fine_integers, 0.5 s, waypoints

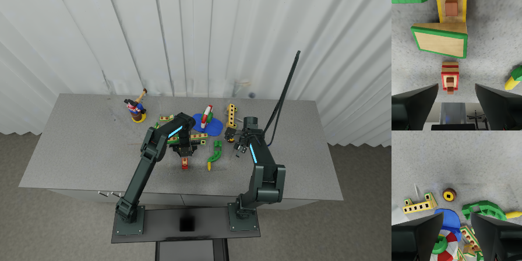R 327 -289 190, 33 1 -95, -82 50 -28, 41. L 313 3 62, -48 -5 -88, 4 -100 3, 58. Camera -93 -45 1137, 46 -1 -89, -3 -100 -1
32741,-28886,18971,-14246,24602,-2304,4102,31338,284,6227,30058,516,-7616,5765

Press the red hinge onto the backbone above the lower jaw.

32725,-28922,18927,-14278,24649,-2369,4047,30366,1118,5427,30385,-6,-8021,5770
